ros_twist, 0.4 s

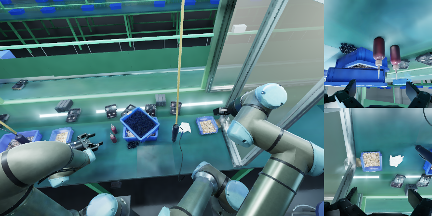R 315 -299 428, 50 0 -87, 1 100 1, 88. L 400 427 149, 60 -66 -46, 74 68 0, 88. Camera -117 27 999, 66 -3 -75, -8 -100 -3

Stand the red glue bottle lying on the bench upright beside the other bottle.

right_twist: {linear: {x: 0.000, y: 0.000, z: 0.000}, angular: {x: 0.00, y: 0.00, z: 0.00}}
right_gripper: {position: 0.088}
left_twist: {linear: {x: -0.003, y: 0.005, z: 0.014}, angular: {x: 0.01, y: -0.01, z: 0.00}}
left_gripper: {position: 0.087}
